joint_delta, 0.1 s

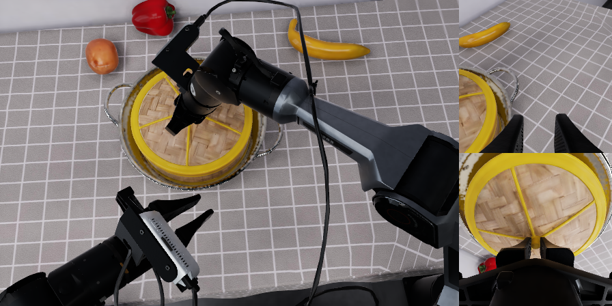R joints 48 120 -106 -2 58 6, 352 84 132, 25 27 -93, -73 68 1, 13. L joints -56 38 -25 0 14 0, 143 77 244, 49 -76 -42, -84 -54 -2, 19. Camera 20 48 800, 34 -3 -94, -10 -99 0

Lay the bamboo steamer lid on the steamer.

R500503498498500504487 L500500500500500500499
